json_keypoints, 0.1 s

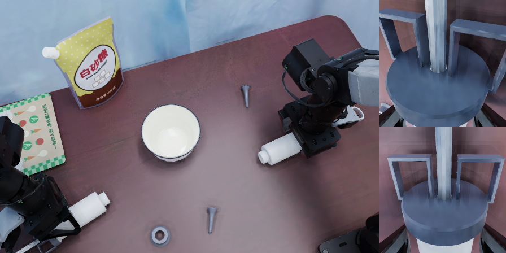R 235 -271 31, -1 5 -100, -100 -8 0, 62. L 239 211 32, -34 -32 -89, 87 26 -42, 58. Camera 49 37 710, 39 -14 -91, -34 -94 0
{"right": {"points": [235.5, -276.7, 151.1, 275.7, -267.6, 31.1, 193.8, -273.8, 31.4]}, "left": {"points": [279.1, 248.8, 138.9, 272.6, 221.3, 15.9, 205.1, 200.7, 48.8]}}

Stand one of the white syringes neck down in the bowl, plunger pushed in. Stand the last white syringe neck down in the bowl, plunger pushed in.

{"right": {"points": [236.2, -276.0, 150.8, 267.5, -267.6, 30.9, 203.8, -272.1, 31.0]}, "left": {"points": [280.5, 248.2, 139.2, 267.0, 218.1, 20.2, 215.8, 202.7, 44.3]}}
